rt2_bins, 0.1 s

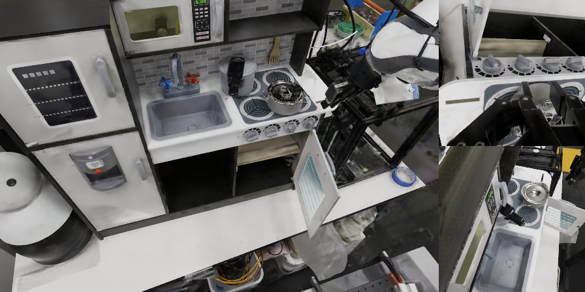R 545 -5 624, 31 30 -90, -13 95 27, 27. Camera 66 474 1151, 61 -19 -77, -30 -95 0

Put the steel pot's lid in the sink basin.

0 141 137 136 119 124 131 172
